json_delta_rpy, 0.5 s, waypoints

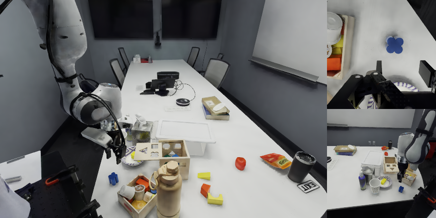R 366 63 133, -12 -2 -99, -25 97 1, 59. Camera 156 -482 666, 62 64 -46, 72 -69 0

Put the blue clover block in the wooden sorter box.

{"arm": {"position": {"x": -18.2, "y": -1.5, "z": -74.4}, "rotation": {"roll": -0.4, "pitch": 1.0, "yaw": -3.3}}}
